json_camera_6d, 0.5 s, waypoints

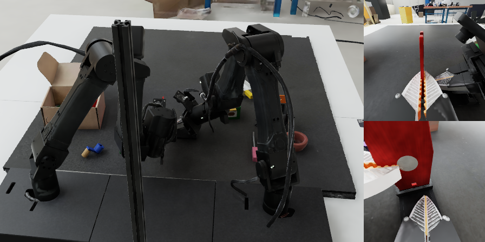R -25 15 1331, -76 33 56, 33 -55 77, 0. L -59 -9 1280, 8 -43 90, 100 6 -6, 4. Camera 813, 0 -81 -59
{"right": {"position": [-0.025, 0.015, 1.331], "rotation": [-0.562, -0.766, -0.312, 0.325, -0.551, 0.768], "gripper": 0.000}, "left": {"position": [-0.059, -0.009, 1.280], "rotation": [0.025, -0.901, -0.434, 0.996, 0.059, -0.065], "gripper": 0.004}}

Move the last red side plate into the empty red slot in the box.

{"right": {"position": [-0.016, 0.037, 1.333], "rotation": [-0.596, -0.768, -0.235, 0.339, -0.506, 0.793], "gripper": 0.000}, "left": {"position": [-0.060, -0.018, 1.273], "rotation": [0.012, -0.897, -0.442, 0.997, 0.042, -0.058], "gripper": 0.000}}
